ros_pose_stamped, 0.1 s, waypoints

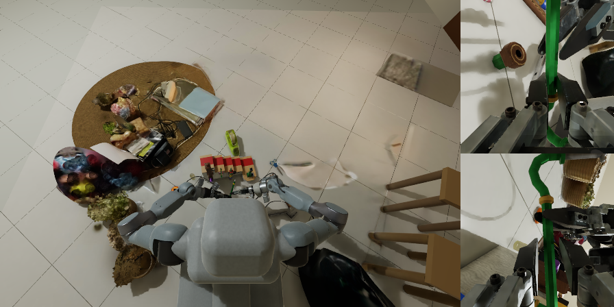R 289 -8 208, -8 90 -44, -30 40 87, 22. L 267 5 194, -6 -91 -42, -49 -34 80, 10. Camera 27 25 1453, 41 -1 -91, 0 -100 2
right_pose: {position: {x: 0.2891, y: -0.0077, z: 0.2083}, orientation: {x: -0.149, y: 0.834, z: 0.529, w: 0.049}}
right_gripper: {position: 0.0220}
left_pose: {position: {x: 0.2667, y: 0.0051, z: 0.1939}, orientation: {x: 0.810, y: -0.231, z: 0.113, w: 0.528}}
left_gripper: {position: 0.0099}

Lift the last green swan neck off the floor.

right_pose: {position: {x: 0.2910, y: -0.0282, z: 0.2179}, orientation: {x: -0.147, y: 0.834, z: 0.529, w: 0.048}}
right_gripper: {position: 0.0233}
left_pose: {position: {x: 0.2675, y: 0.0054, z: 0.1939}, orientation: {x: 0.810, y: -0.231, z: 0.111, w: 0.528}}
left_gripper: {position: 0.0000}
